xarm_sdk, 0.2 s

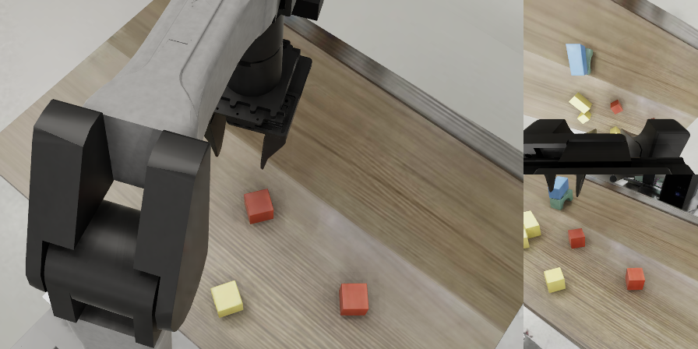R 284 118 121, 0 0 -100, 39 -92 0, 48. Camera 49 -107 750, 33 28 -90, 64 -77 0
arm.set_servo_cartesian([284.0, 118.1, 120.6, 180.0, 0.2, 22.8])
arm.set_gripper_position(550)

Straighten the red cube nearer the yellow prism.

arm.set_servo_cartesian([284.0, 115.4, 126.8, 181.0, -1.3, 19.9])
arm.set_gripper_position(562)
